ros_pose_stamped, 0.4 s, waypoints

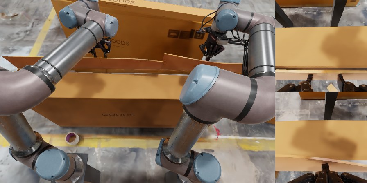R 542 -399 866, -21 0 -98, 0 100 0, 0. L 541 184 865, -21 -3 -98, 0 100 -3, 50. Camera -89 -29 1567, 51 1 -86, 2 -100 1
right_pose: {position: {x: 0.5422, y: -0.3991, z: 0.8661}, orientation: {x: 0.000, y: -0.994, z: -0.002, w: 0.105}}
right_gripper: {position: 0.0000}
left_pose: {position: {x: 0.5413, y: 0.1840, z: 0.8648}, orientation: {x: 0.000, y: -0.994, z: 0.013, w: 0.106}}
left_gripper: {position: 0.0501}

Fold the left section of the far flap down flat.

right_pose: {position: {x: 0.4673, y: -0.3976, z: 0.8189}, orientation: {x: 0.000, y: -0.994, z: -0.002, w: 0.106}}
left_pose: {position: {x: 0.4675, y: 0.1832, z: 0.8193}, orientation: {x: -0.007, y: -0.990, z: 0.088, w: 0.106}}
left_gripper: {position: 0.0496}
